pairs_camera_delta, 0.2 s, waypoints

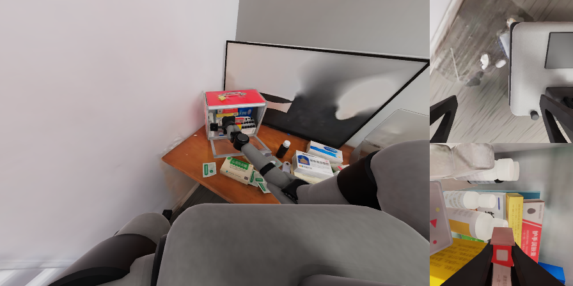R 60 -137 750, -24 -44 87, -2 -89 -45, 15. L -233 471 594, -1 63 78, 100 1 0, 89. Base. Camera 569, 1 -70 -72

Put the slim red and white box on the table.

R: position x=+0 y=+0 z=+1 rotation rx=-0.3 ry=+0.1 rz=+0.0 grip=-15 | L: position x=+0 y=+0 z=+1 rotation rx=-0.6 ry=+0.2 rz=+0.0 | base forward=+0 left=+0 turn_left=+0.1
